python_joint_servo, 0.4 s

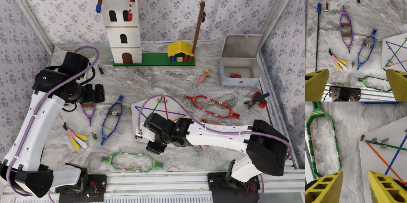R joints 64 88 53 -27 -4 -8, 148 20 75, 15 44 -89, 95 -30 1, 40. L joints -19 75 88 -82 -9 -22, 256 253 260, 37 4 -93, 11 -99 0, 93. Camera -152 2 953, 49 1 -87, -1 -100 -2
right.servo_j([1.113, 1.528, 0.917, -0.474, -0.062, -0.132])
right.gripper.move(0.040)
left.servo_j([-0.327, 1.313, 1.532, -1.439, -0.151, -0.379])
left.gripper.move(0.093)

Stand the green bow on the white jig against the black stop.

right.servo_j([1.165, 1.552, 0.852, -0.356, -0.118, -0.200])
left.servo_j([-0.327, 1.313, 1.532, -1.438, -0.151, -0.379])
